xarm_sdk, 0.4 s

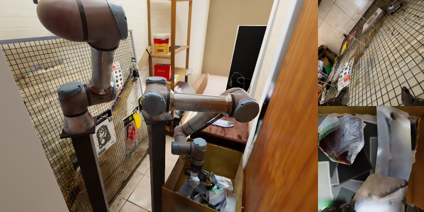R -208 -405 -200, 0 0 -100, 65 76 0, 66. L 372 140 625, 50 0 -87, 0 100 0, 87. Camera -841 14 720, 85 -25 -46, -28 -96 0
right.set_servo_cartesian([-208.0, -405.2, -200.2, -179.9, 0.1, 139.6])
right.set_gripper_position(643)
left.set_servo_cartesian([372.4, 140.4, 625.4, 179.9, 29.9, 180.0])
left.set_gripper_position(844)

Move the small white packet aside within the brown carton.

right.set_servo_cartesian([-237.6, -445.5, -230.7, -179.9, 0.1, 139.6])
right.set_gripper_position(256)
left.set_gripper_position(850)
